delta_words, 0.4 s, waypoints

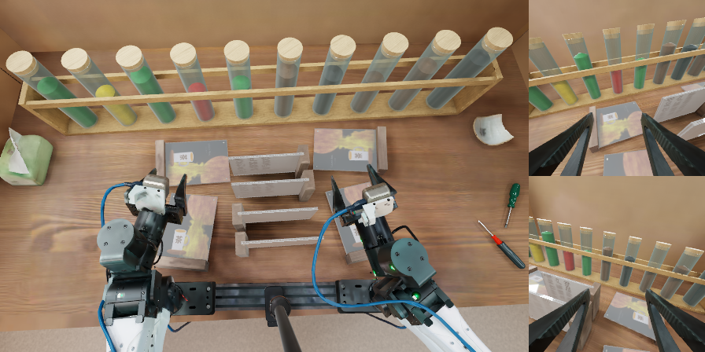R 178 564 179, -27 3 96, 95 -16 27, 73. L -206 598 189, 14 24 96, 98 10 -17, 61. Camera 786, 0 95 31, 100 0 0

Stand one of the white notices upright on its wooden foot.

R left 53 up 26 near 9 tipaway 4 ccw 3 tipleft 5 close 1 L right 65 up 9 away 22 tipnear 11 cw 27 tipleft 12 close 1
